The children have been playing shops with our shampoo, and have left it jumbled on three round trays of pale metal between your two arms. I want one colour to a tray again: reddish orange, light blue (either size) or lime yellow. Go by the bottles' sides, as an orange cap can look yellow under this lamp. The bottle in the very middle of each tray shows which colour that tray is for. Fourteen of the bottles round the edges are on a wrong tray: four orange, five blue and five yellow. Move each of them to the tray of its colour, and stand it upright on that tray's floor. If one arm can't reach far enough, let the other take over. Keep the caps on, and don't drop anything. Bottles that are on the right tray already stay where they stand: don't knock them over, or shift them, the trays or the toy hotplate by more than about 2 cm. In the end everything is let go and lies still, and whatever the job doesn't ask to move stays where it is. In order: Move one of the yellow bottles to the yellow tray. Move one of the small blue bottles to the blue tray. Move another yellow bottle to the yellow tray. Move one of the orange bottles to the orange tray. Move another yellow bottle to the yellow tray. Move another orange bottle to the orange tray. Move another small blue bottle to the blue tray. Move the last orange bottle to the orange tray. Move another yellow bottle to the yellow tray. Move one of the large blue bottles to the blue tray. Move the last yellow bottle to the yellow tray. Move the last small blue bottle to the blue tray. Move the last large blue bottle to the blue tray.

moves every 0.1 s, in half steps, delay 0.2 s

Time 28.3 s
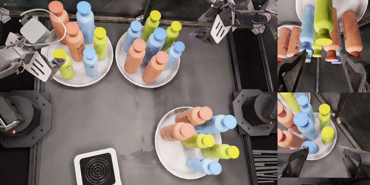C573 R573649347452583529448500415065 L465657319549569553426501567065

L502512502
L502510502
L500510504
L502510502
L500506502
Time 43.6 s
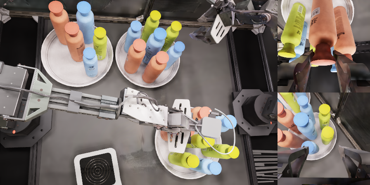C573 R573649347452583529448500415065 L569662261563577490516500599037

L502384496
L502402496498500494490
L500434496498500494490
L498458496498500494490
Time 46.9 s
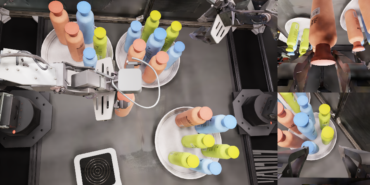C573 R573649347452583529448500415065 L516643284567574503495500600037

L426536544499480510490
L428538544499478512490
L428538544499476512490
L428538546499474514490
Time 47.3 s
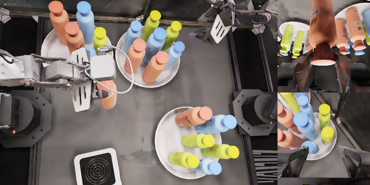C573 R573649347452583529448500415065 L503642291568573510485501599037

L427538548499474514490
L429538548497470514490
L429540550497468514490
L431538553497466514490
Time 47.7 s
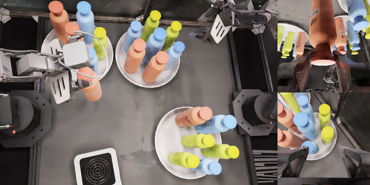C573 R573649347452583529448500415065 L489642297566573520471501596037

L433536555497462514490
L435538559495458514490
L439536561495458514490
L441536565493456514490
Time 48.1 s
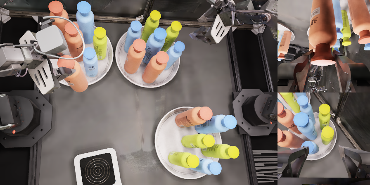C573 R573649347452583529448500415065 L477643305561572533451501587037

L441536567493454514490
L444536571493454514490
L448536573491456514490
L454536580491458512490
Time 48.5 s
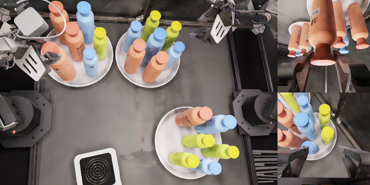C573 R573649347452583529448500415065 L466643315551572547431502572037

L460534584491460512490
L469530589492468510490
L475528589492474510490
L484536575494480508490
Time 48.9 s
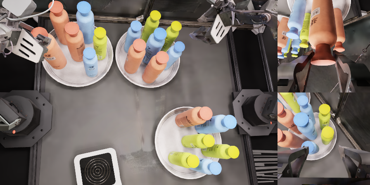C573 R573649347452583529448500415065 L457644327536574557415501552037

L493552558492488506490
L500564536492496506490
L499576520490498507490
L497576512490498509490
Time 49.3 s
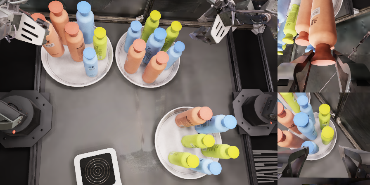C573 R573649347452583529448500415065 L455646338530573561410501543037

L500570508490500507490
L500562508490500507490
L498558508490498507490
L498556508490498507490
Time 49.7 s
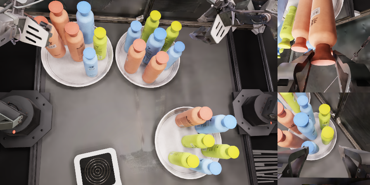C573 R573649347452583529448500415065 L455651339530573562410501543037

L496556506490498509490
L496556506488498507490
L498556506488500507490
L498548506490500507490
